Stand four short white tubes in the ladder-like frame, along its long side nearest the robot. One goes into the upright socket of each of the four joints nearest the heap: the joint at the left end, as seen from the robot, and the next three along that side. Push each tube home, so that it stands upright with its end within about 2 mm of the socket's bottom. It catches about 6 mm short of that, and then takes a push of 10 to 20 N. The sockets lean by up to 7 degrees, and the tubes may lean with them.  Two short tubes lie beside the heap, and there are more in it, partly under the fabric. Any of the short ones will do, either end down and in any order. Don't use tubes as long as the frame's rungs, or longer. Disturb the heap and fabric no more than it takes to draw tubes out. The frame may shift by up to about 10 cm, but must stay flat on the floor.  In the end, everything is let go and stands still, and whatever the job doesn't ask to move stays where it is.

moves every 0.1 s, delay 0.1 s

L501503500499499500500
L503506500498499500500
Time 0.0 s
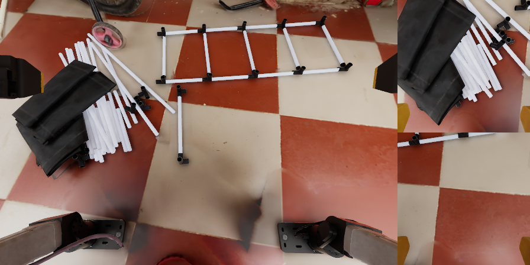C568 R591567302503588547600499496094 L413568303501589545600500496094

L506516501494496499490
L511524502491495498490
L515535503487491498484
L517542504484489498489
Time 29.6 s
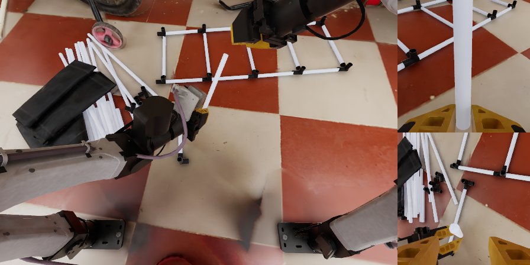C568 R521573334443576532582547534041 L504612316567537564571494430011

L501517499503508504490
L498516500500504504490
L496515501499501503490
L495514501499500503490
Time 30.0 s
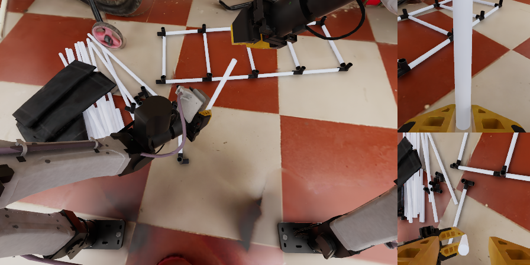C568 R521573334443576532582547534041 L506613315572535560564499423011

L495515502498500503490
L495515502498499503490
L496513501
L497508500
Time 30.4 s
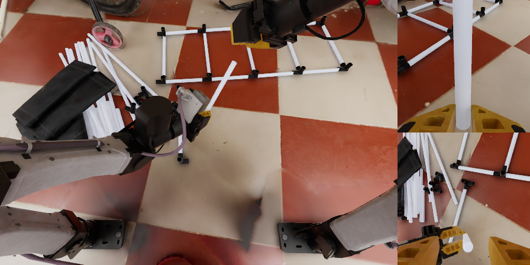C568 R521573334443576532582547534041 L505615315571537559564499423011

L497504500
L498502501
L498501501
hold
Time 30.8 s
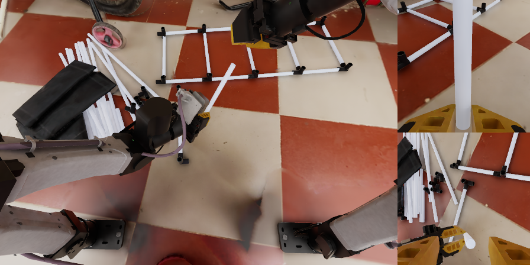C568 R521573334443576532582547534041 L505617315571538559564499423011

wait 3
R499503499
R498506498
R496517495499501501500
R494528490497501502500
R492532484497501502500
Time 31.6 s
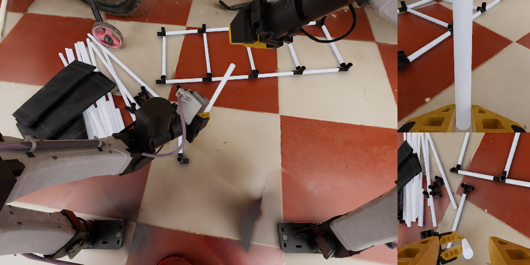C568 R520576336443575534581547534041 L505617315571538559564499423011

R489527480498501503500
R489521478498501502489
R490519478498501501489
R493514482498502501492
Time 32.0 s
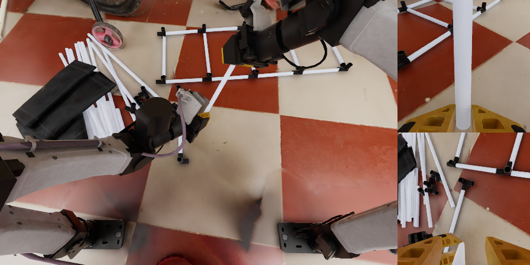C568 R516587333441574533580549534033 L505617315571538559564499423011

R496510484
R500504488499502500470
R501499490500502499472
R502497492501502499490
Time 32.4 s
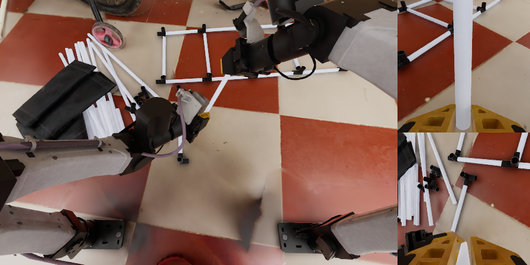C568 R514591331440573532580551533010 L505617315571538559564499423011

R503497492501502499490
R502497492500502499490
R502497492 L501500500500500499514
R502498493 L500500500500500499511
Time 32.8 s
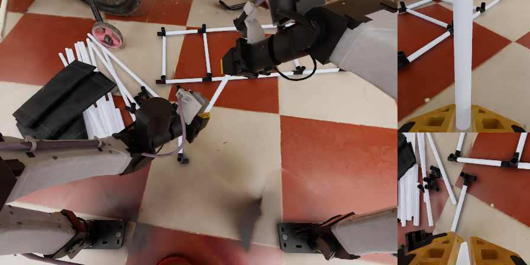C568 R515591331440573533580550533010 L505617315571538559564500423012

R501499494 L499501501499500500507
R501501497 L499502500
R501503499
R501503499
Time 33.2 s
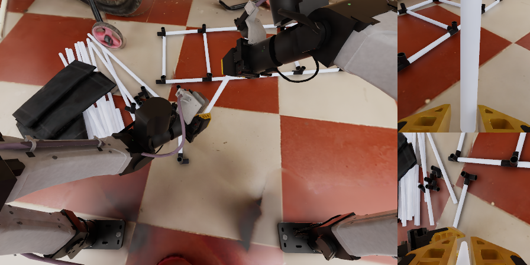C568 R515590329441573534580550532010 L505616315572537559564500423021

R504502502 L498500498501499499500
R508502505 L495498496502499498500
R518502512501500499490 L488495491504498495500
R527501519501501498490 L482491487506497493500
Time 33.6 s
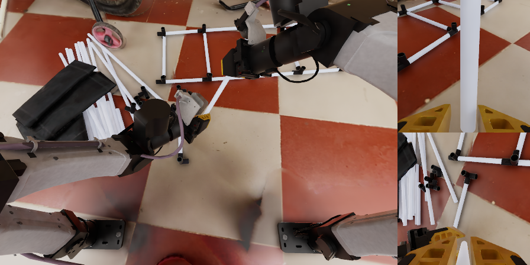C568 R515590329441574533580551532010 L504617314572535559564500423021

R545499528504505495490 L470490484502491494500
R551494533507507493490 L462485485499486495500
R561490539509510491490 L451483486493479497500
R571489543510512488490 L442488487487474500500
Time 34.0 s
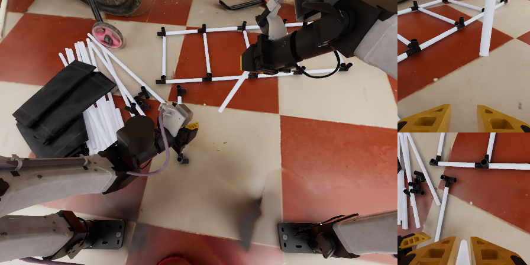C568 R529590334447576538585546525010 L494618308568535565570497429021

R580489546510514486490 L433490488483469500500
R584492547510515485490 L429487489484465499500
R586495547509515484490 L428488489484463499500
R586495546509515483490 L428490489484463499500
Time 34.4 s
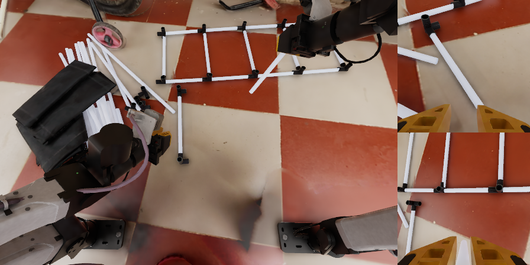C568 R554586346464577552593534513010 L471620300542558570589490455021

R586494545508515483490 L428489490484463500500
R586493544508516484490 L432482493486463499500
R579495541508514485490 L436478494488464499500
R573497537507513486490 L436481493488466500500
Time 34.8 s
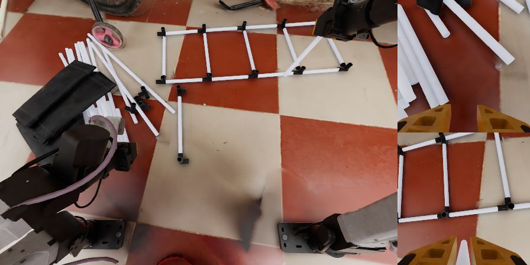C568 R580584359486576563598519498010 L444623291509579560600492496021

R557502530505510488490 L439485493488469501500
R545506525504508490490 L443487493488472501500
R530515518503505493490 L458496498492479501500
R521521514503503495490 L469506501494486500500
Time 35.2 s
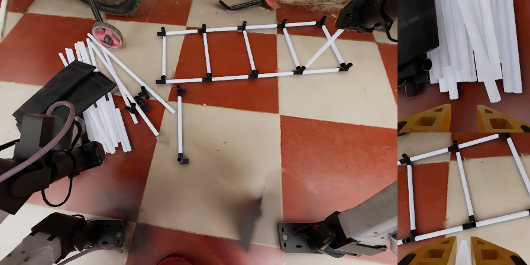C568 R596585366501574568599510488010 L421623286485590542594499535021

R514526508500501497490 L484515505497494500500
R510530502497501498490 L493522509
R510518503 L499522505
R509512503 L500519500498503500500
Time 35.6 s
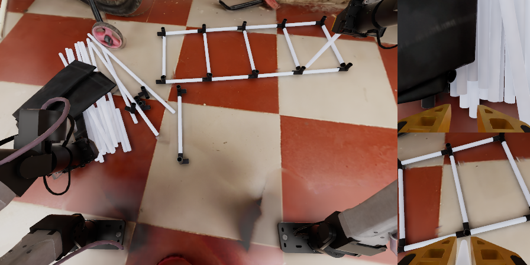C568 R598590368504572569599508487010 L415627288480591537589501546021

R509508503 L501509500
R509507504 L502503501
R509507503 L502500501
R509506504 L502499502
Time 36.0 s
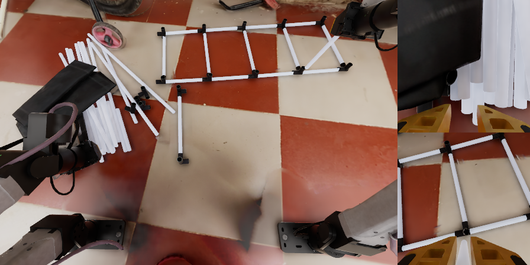C568 R598591368504572569599508486010 L414632287480592535589502545021

R508507503 L502499502
R505507503 L502499502
R503507502 L502500501
R501505502
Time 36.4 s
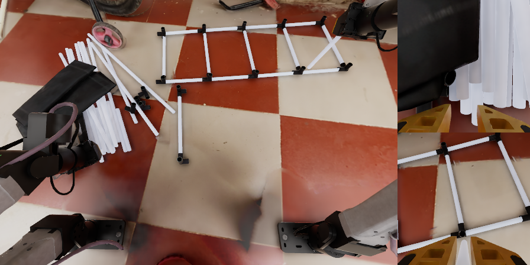C568 R600592369505572569599506486010 L415632287481592535590502544021

hold
hold
hold
hold
